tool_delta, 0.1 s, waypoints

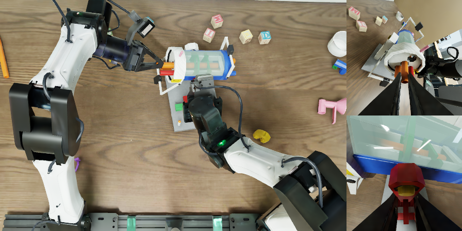R 93 755 327, -12 49 86, 99 -2 15, 27. L -15 676 370, 90 44 -7, 28 -67 -68, 15. Camera 856, 3 95 32, 100 -4 0

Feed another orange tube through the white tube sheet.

R500500500500500500473 L503500507498501498485
